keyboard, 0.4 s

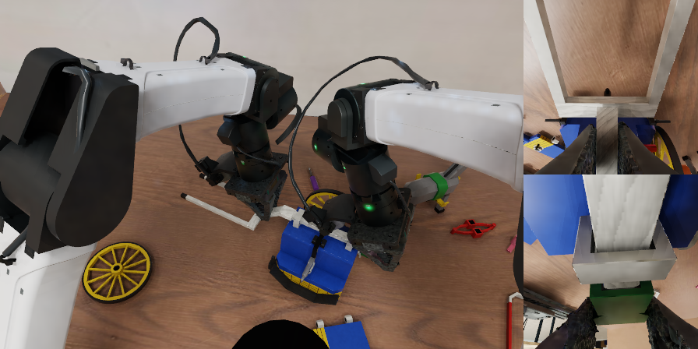R 207 449 279, 40 90 -19, 45 -1 89, 34. L 21 470 376, 21 97 -11, 46 0 89, 14. Camera 567, 2 71 70, 100 -3 0

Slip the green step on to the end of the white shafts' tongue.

R> a3 w1 x4 L> a2 x3
